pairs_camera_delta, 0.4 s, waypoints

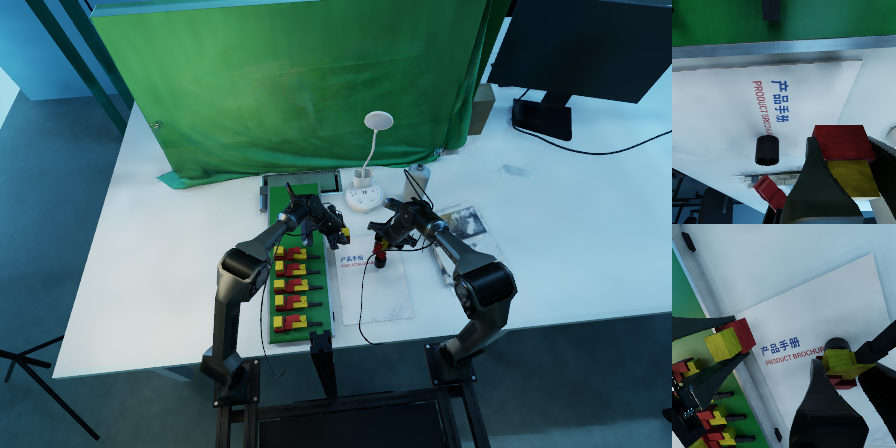R 144 56 1056, -23 38 89, 93 37 8, 35. L 24 38 1106, 49 41 77, -6 -86 50, 38. Camera 1040, -2 -53 -85

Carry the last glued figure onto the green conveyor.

R: position x=+0 y=+0 z=+0 grip=-35 | L: position x=+3 y=+25 z=+38 rotation rx=-1.8 ry=+0.5 rz=-2.9 grip=-38
